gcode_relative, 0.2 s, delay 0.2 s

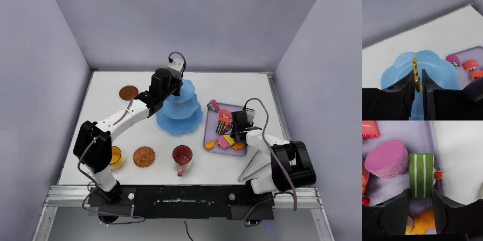R 303 -301 24, 57 -32 -75, -37 -92 11, 36. L 450 12 252, 84 -48 -27, -49 -87 1, 10. Camera -165 19 933, 52 -1 -86, 0 -100 2

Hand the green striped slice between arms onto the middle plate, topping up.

T1 G91 G1 X2.6 Y1.7 Z11.6 A0.1 B-0.2 C0.0 S0.0
T2 G91 G1 X-2.6 Y1.6 Z-0.5 A0.0 B0.0 C0.0 S45.4
